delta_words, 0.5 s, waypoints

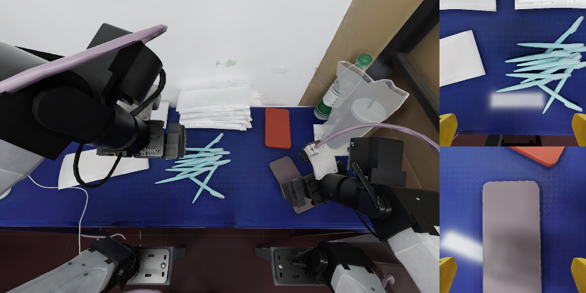R 221 468 144, -18 88 45, 93 0 37, 94. L -142 335 180, -2 94 34, 100 3 -1, 93. Camera 540, 0 89 46, 100 0 0

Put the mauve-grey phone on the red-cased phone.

R down 31 near 8 tipaway 0 open 1 L right 1 up 2 near 1 tipaway 1 tipright 1 open 1
